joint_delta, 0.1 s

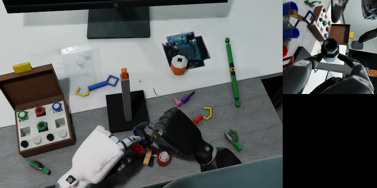R joints -23 -24 45 -20 -52 7 -16, 370 29 190, 47 81 -36, 30 23 92, 25, tips 3 88 173, 5 137 185, -7 91 119, -27 92 121, -46 95 119. L joints -23 42 -31 -41 37 3 -7, 322 49 227, 20 -77 -60, 39 -50 77, 35, tips 14 101 164, 16 159 170, 22 103 108, 41 105 108, 58 110 104. Camera 107 80 868, 47 -10 -88, -20 -98 0

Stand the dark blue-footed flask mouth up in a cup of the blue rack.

R503503496500502495498489t500500500i500500500 L500500500500500500500499t500500500i500500500
